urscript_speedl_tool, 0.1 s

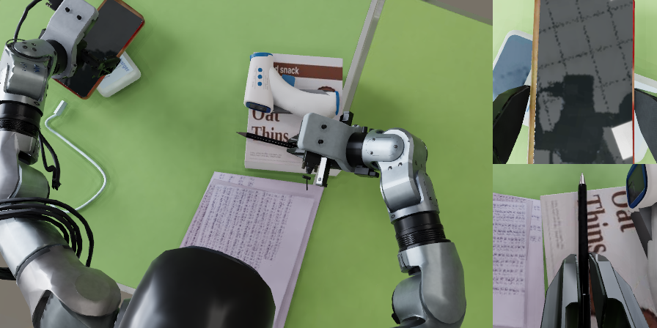R 71 887 172, -73 65 18, 24 1 97, 8. L -238 926 339, 35 82 44, 81 -3 -58, 78. Camera 966, 0 99 16, 100 0 0

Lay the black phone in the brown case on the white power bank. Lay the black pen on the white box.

speedl(in_tool([0.000, 0.000, 0.000, 0.04, 0.01, -0.02]), a=5) # right
rq_move(185) # right
speedl(in_tool([0.006, 0.005, -0.002, 0.00, 0.00, 0.00]), a=5) # left
rq_move(0) # left
